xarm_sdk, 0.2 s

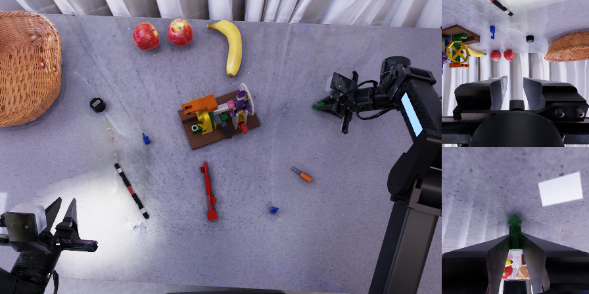R 533 -293 18, 25 66 -70, -94 34 -1, 14. L 256 284 191, 91 -9 -41, 10 100 0, 25. Camera 156 -5 766, 34 -1 -94, -3 -100 0
right.set_servo_cartesian([533.3, -292.5, 17.8, -179.1, 45.2, -109.3])
right.set_gripper_position(144)
left.set_servo_cartesian([255.5, 284.1, 191.2, 179.3, 65.9, 173.9])
left.set_gripper_position(253)

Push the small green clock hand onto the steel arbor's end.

right.set_servo_cartesian([533.2, -292.2, 17.8, -179.2, 45.3, -109.4])
right.set_gripper_position(14)
left.set_servo_cartesian([255.5, 284.0, 191.3, 179.5, 66.0, 174.0])
